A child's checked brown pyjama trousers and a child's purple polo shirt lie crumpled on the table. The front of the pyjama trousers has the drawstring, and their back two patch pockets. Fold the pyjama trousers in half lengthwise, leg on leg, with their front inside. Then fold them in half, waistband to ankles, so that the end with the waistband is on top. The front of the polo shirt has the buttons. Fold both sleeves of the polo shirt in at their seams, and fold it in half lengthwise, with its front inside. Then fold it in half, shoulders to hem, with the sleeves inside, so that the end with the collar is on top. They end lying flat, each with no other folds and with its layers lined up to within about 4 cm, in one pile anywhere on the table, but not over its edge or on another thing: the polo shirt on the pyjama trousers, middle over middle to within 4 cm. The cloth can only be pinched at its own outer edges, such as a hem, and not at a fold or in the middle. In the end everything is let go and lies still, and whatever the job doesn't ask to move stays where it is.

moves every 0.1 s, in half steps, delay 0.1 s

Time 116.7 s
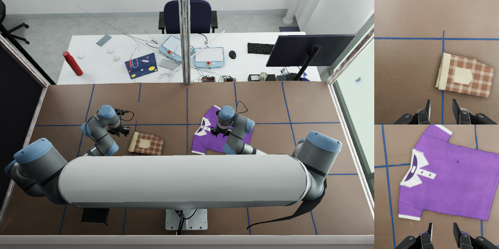C565 R548842389500600500600500493044 L388837390501600500600499501044

R425566470500416500500
R410580465500398500500
R402588461500386500500
R396592460500380500500
R394592457500378500500
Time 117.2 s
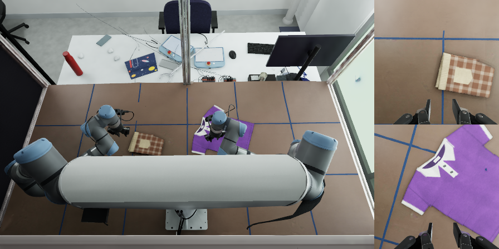C565 R536853385500600500592500540044 L388837390501600500600499501044

R394594457500376500500
R394594457500376500500
R398596459500378500500
R405596461500380500500
R424606469500410500500
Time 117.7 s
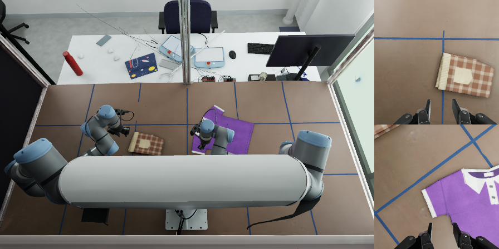C565 R521867380500600500550500587044 L388837390501600500600499501044

R444614475500438500500
R463610483499464498500
R478604489499482498500
R488582492499492498500
R492564493
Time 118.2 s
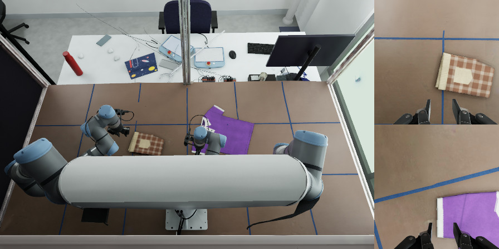C565 R514882377500600500525500597044 L388837390501600500600499501044

R495542494
R496526495
R496514495
R497506497
R497502497
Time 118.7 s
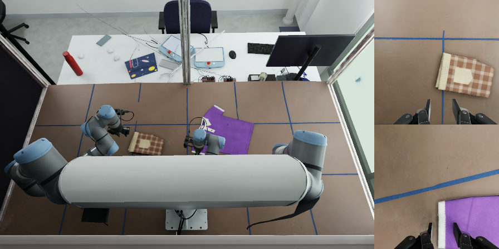C565 R514888377501600500525500597044 L388837390501600500600499501044

hold
hold
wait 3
R500498500501500502460
R500498500501500502460
R500498500501500502460
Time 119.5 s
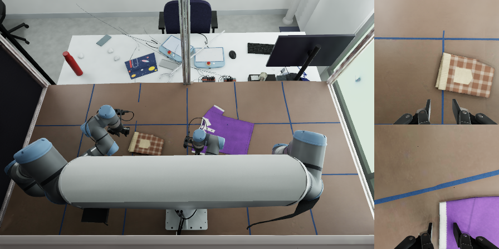C565 R514888376500600500525500597044 L388837390501600500600499501044

hold
R502502499500500500463
R502502499500500500479
R500502500500500500488
R500502500500500500488
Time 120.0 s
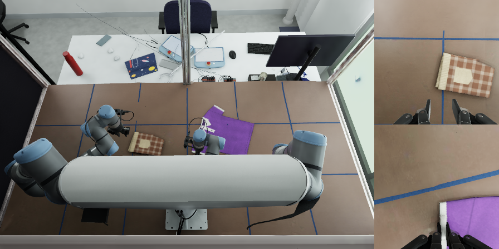C565 R514888376500600500525500597012 L388837390501600500600499501044

R500500500500500500488
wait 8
R501486504501500504490
R501470507503502510490
R505446519505506519490
R509424531507512525490
R515420542503516526490
R519422549498518527490
R520436551484516525490
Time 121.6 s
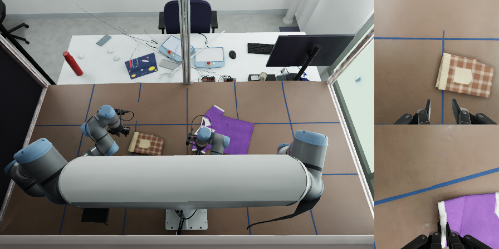C565 R515879380490599502529501596012 L388837390501600500600499501044

R519448549473512524490
R519462546463510524490
R521472545458508524490
R518480542455506524490
R515484542456504522490
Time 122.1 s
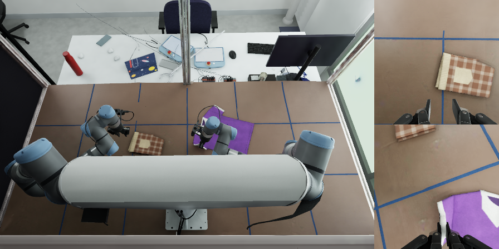C565 R518873386477597487534520592012 L388837390501600500600499501044

R514490540456504522490
R514494537458504521490
R514498537458504521490
R513502536459502520490
R515506534459502520490
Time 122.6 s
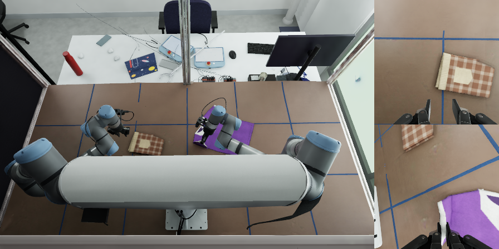C565 R520873391467588466532544584012 L388837390501600500600499501044

R515508534459502520490
R513510533461502519490
R513512533460502517490
R510510528466502515490
R509510524470502514490
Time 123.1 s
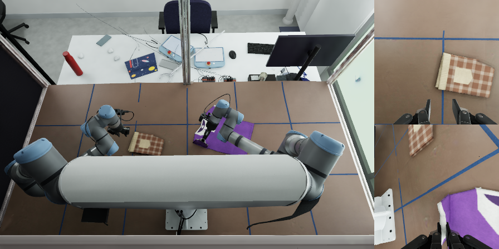C565 R522875395459576449528563572012 L388837390501600500600499501044

R507506518480502511490
R506502513488502507490
R503500510494502502490
R501498507
R499496506
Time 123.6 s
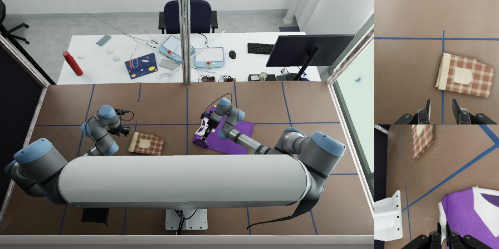C565 R523876397456569443526570566012 L388837390501600500600499501044

R501496504
R501498504
R500498503
hold
hold
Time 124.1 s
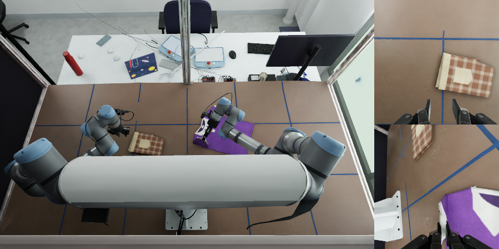C565 R523876398456570444527570566012 L388837390501600500600499501044

hold
R500500500501498502523
R500500500501498502523
R500500500500500500523
R500500500500500500523
R500500500500500500522
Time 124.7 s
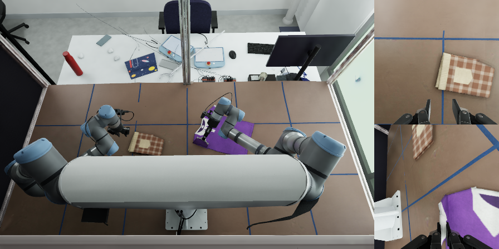C565 R523876398456570444526570566029 L388837390501600500600499501044

R500500500500500500506
hold
hold
hold
hold
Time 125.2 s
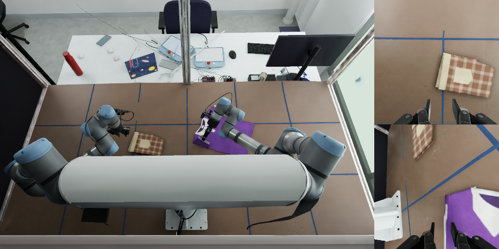C565 R523876398456570444526570566035 L388837390501600500600499501044

hold
hold
hold
hold
hold
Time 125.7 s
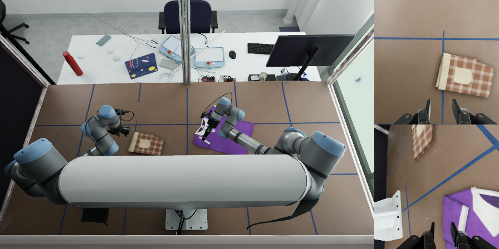C565 R523876398456570444526570566035 L388837390501600500600499501044

hold
hold
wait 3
R508488509
R515476519
R531456539505502496500
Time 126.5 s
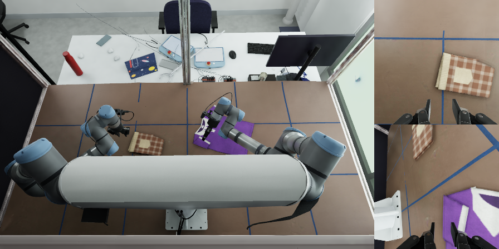C565 R523875398456570444526570566035 L388837390501600500600499501044

R548442556510502490500
R563436575530506473500
R574434589547510457500
R582434599562514443506
R590434605571516435506
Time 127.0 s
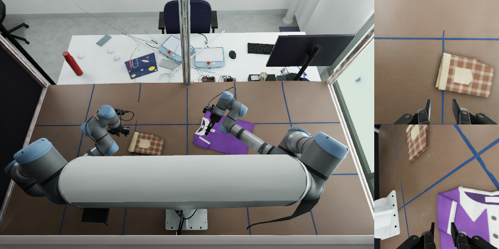C565 R530866409463581455536557574035 L388837390501600500600499501044

R595438609576516431508
R597442612577516430508
R602452618565514440506
R605462624552512453500
R607480627532508469500
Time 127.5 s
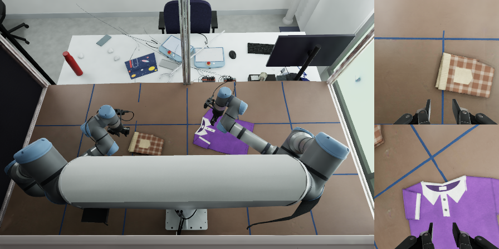C565 R545858426492599491554512584043 L388837390501600500600499501044

R609492636519504482500
R614504645510502490500
R616516645505500496500
R603518628
R586518608
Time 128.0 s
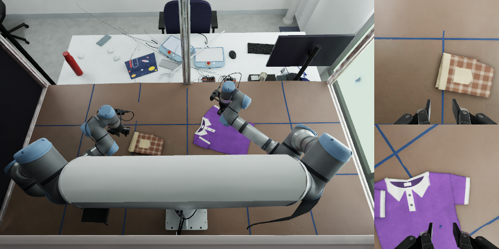C565 R561858446500600500556500583043 L388837390501600500600499501044

R560512575
R538508547
R521506527
R512504511
R507502505
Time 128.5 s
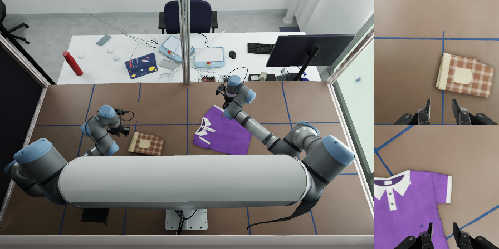C565 R568859455500600500555500583043 L388837390501600500600499501044

R504502502
hold
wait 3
R486514514500502500500
R475528530
R455554559500504500500
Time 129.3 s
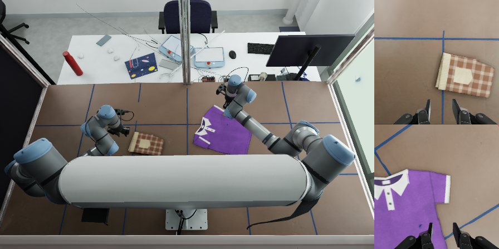C565 R568860457499600500556500583043 L388837390501600500600499501044

R439576580499506498500
R436592580499506498500
R439602574
R454608552
R468610533
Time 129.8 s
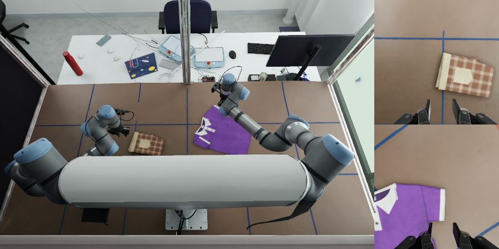C565 R560872468500600500558500581043 L388837390501600500600499501044

R481600518
R489588506
R493568501
R496552498
R495536497
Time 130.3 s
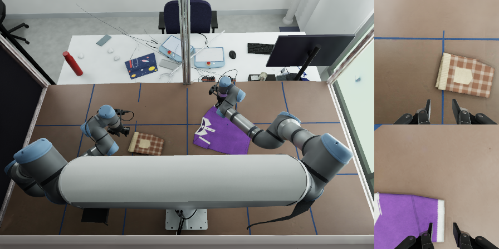C565 R558885471500600500559500581043 L388837390501600500600499501044

R495522497
R495514497
R495508497
R496506495
R496504495
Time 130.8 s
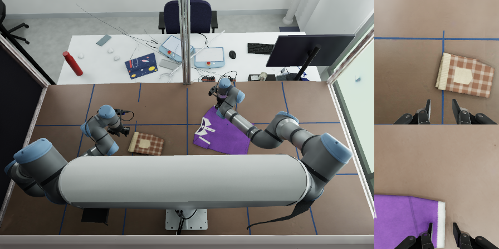C565 R558887471500600500559500581043 L388837390501600500600499501044

R497504497
R497502497
hold
hold
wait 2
R501500502500502500460
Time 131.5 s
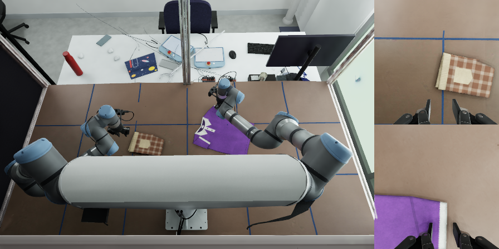C565 R558888470500600499558500581043 L388837390501600500600499501044

R501500502500502500460
R501500502500500500460
hold
R501500502500500500463
R501498502501500502479
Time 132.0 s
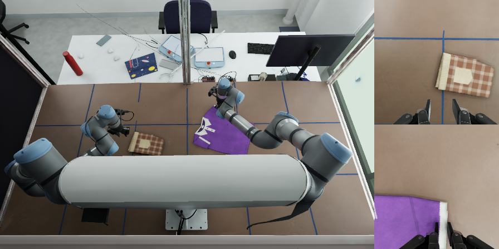C565 R558888470500600499559500581012 L388837390501600500600499501044

R501500502500500500488
R501498502500500500488
R503500500500500500488
R503500500
hold
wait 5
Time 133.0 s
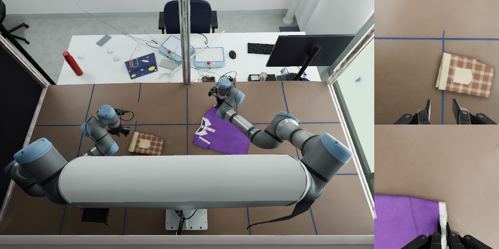C565 R558888470500600499559500581012 L388837390501600500600499501044

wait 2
R496484498505498506490
R495468494507496512490
R489444483512492521490
R484426474516486526490
R480422462520482525490
R476422455523478520490
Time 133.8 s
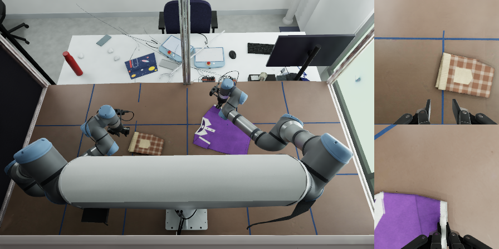C565 R557881468492600505555501583012 L388837390501600500600499501044

R477436452532482508490
R478450454539484497490
R475466453544488491490
R475476453547490485490
R478484456547492482490
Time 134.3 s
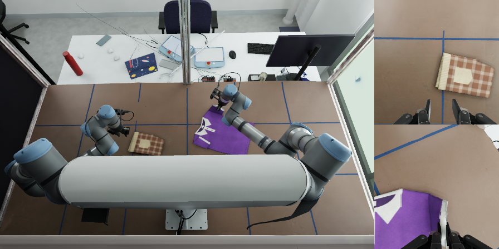C565 R554873462489597522548486587012 L388837390501600500600499501044

R479490458546494481490
R480496459545496482490
R480500462543496481490
R481504464542496482490
R481506464542496482490
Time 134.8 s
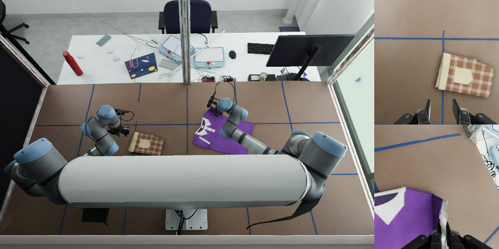C565 R552872457498590544543461581012 L388837390501600500600499501044

R482510465542496482490
R482512465542498482490
R481514467540498483490
R482518468540498483490
R483516473534496485490
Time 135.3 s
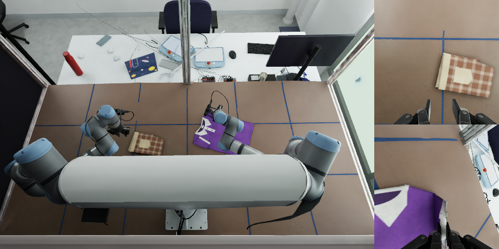C565 R550874452506578562537440571012 L388837390501600500600499501044

R486514476530496486490
R488510482521498491490
R492508486512498493490
R495508491506500498490
R495506494
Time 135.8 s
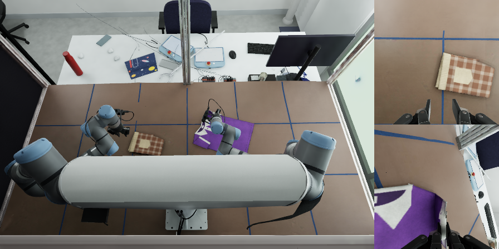C565 R548875450509569572533430563012 L388837390501600500600499501044

R496506495
R496506495
R497506497
R497504497
hold
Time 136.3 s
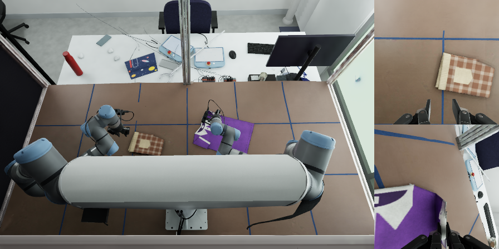C565 R548875449509569572533430563012 L388837390501600500600499501044

hold
hold
hold
R500498500500500500523
R500498500500500500523
R500498500500500500523
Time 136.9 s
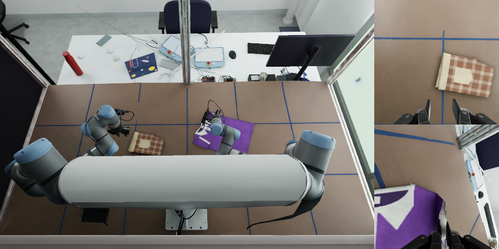C565 R548876449509569572533430563012 L388837390501600500600499501044

R500498500500500500523
R501498502500500500522
R501498502500500500506
hold
hold
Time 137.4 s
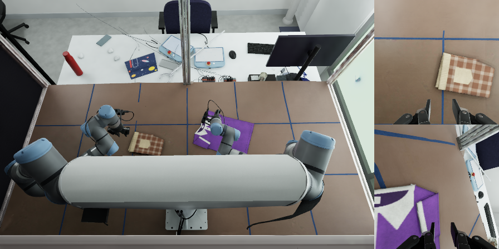C565 R548876449509569572533430563035 L388837390501600500600499501044

hold
hold
hold
hold
hold
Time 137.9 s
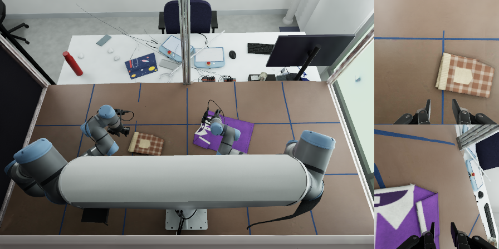C565 R548875449509569572533430563035 L388837390501600500600499501044

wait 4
R497488487
R494476474
R495458455
R494444438
R513450446480498501500
R530460458461496503500
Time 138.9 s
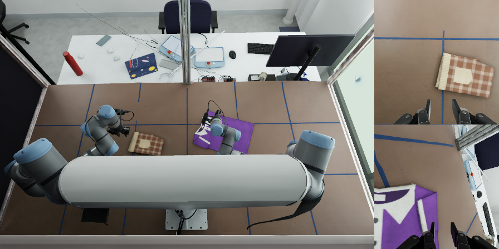C565 R548870444509569572533430563035 L388837390501600500600499501044

R557484485435494506500
R582500513417492508500
R596516530402492509507
R605522541395492510507
R601532542398492510509
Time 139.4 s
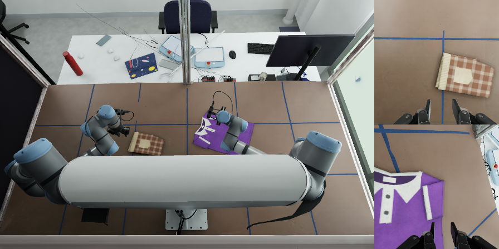C565 R559870444505591540531460586035 L388837390501600500600499501044

R592538541404494511509
R568556533431496510506
R546572525455498508500
R525578516475498504500
R512580508488500504500
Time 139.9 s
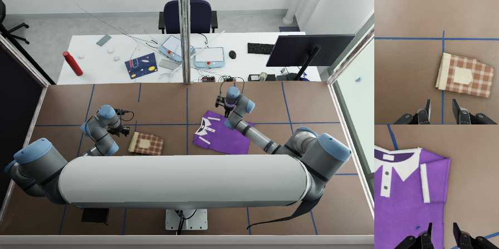C565 R570879449501600502530498595044 L388837390501600500600499501044

R505564503
R501552502
R497536497
R496522498
R495512497
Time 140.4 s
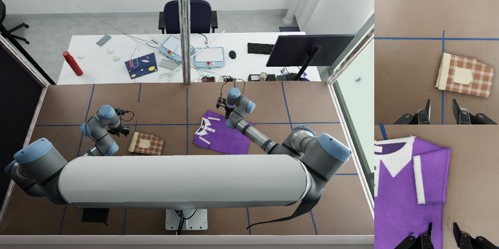C565 R572887450500600500530500595044 L388837390501600500600499501044

R495508497
R495504497
R495504497
R495502497
R496502498
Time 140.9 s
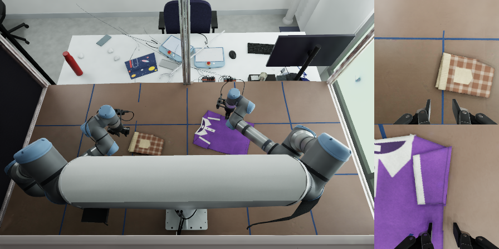C565 R571888450500600500530500595044 L388837390501600500600499501044

hold
hold
hold
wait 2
R501500502500500500460
R501500502500500500460
